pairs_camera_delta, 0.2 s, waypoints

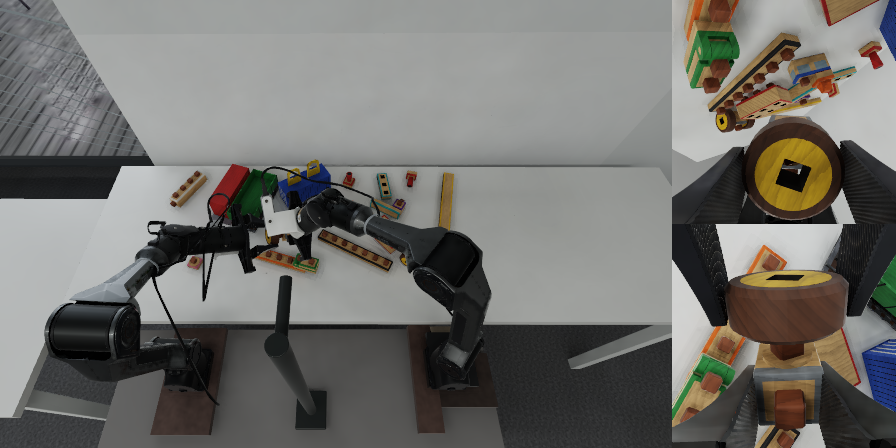R -113 20 877, -43 25 87, -22 -96 16, 31. L -163 28 858, 75 -5 66, -27 -93 24, 51. Camera 889, 0 -54 -84

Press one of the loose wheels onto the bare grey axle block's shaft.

R: grip=-31 | L: position x=+3 y=-3 z=+1 rotation rx=+1.3 ry=-0.3 rz=+0.2 grip=-41
